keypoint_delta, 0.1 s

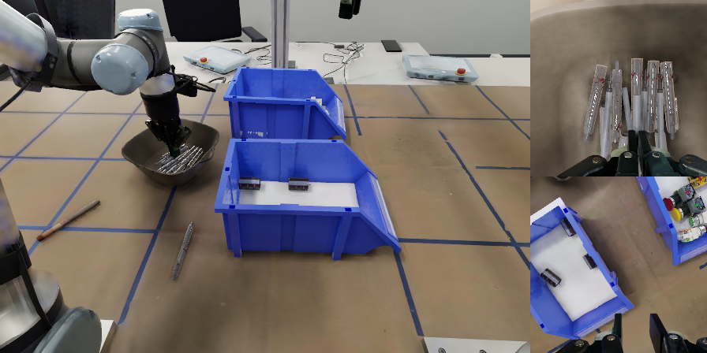R 137 126 553, 0 100 1, 55 -1 84, 28. L -240 465 618, 0 100 0, 86 0 -50, 5. Camera 508, -1 67 74, 100 2 0

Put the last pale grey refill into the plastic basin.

R500500500497500497503500504 L500500500520500488480500511
